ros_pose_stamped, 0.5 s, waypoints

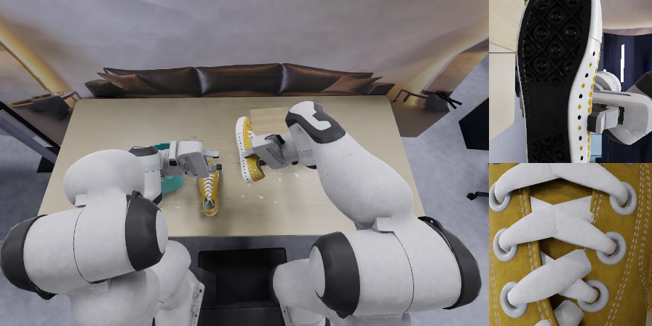R 372 -60 294, -8 91 -41, 5 -41 -91, 70. L 366 54 302, -3 -100 1, 0 1 100, 76. Camera -14 -26 1065, 44 -1 -90, -4 -100 -1
right_pose: {position: {x: 0.3725, y: -0.0596, z: 0.2941}, orientation: {x: -0.839, y: -0.044, z: 0.019, w: 0.542}}
right_gripper: {position: 0.0696}
left_pose: {position: {x: 0.3660, y: 0.0537, z: 0.3024}, orientation: {x: 0.702, y: -0.008, z: -0.010, w: 0.712}}
left_gripper: {position: 0.0763}

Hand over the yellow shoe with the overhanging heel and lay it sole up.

right_pose: {position: {x: 0.3900, y: -0.0516, z: 0.3019}, orientation: {x: -0.706, y: 0.005, z: 0.001, w: 0.708}}
right_gripper: {position: 0.0284}
left_pose: {position: {x: 0.3619, y: 0.0155, z: 0.3045}, orientation: {x: 0.708, y: 0.004, z: -0.010, w: 0.706}}
left_gripper: {position: 0.0776}
